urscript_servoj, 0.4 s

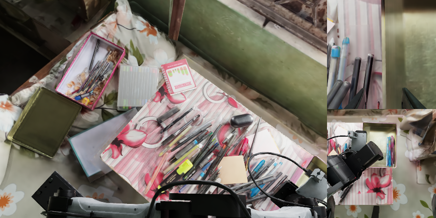R joints -13 78 99 -85 -6 -12, 274 -276 418, 45 0 -89, 0 -100 0, 98. L joints -53 155 121 -38 -24 -47, 394 -186 43, 50 1 -87, -4 -100 -3, 36. Camera 161 77 774, 26 21 -94, 62 -78 0
servoj([-0.2324, 1.3528, 1.7246, -1.4826, -0.1107, -0.2091]) # right
rq_move(0) # right
servoj([-0.9322, 2.6988, 2.1173, -0.6630, -0.4179, -0.8174]) # left
rq_move(161) # left

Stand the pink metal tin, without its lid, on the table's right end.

servoj([-0.9351, 2.5020, 1.9734, -0.6420, -0.4122, -0.8152]) # left
rq_move(160) # left
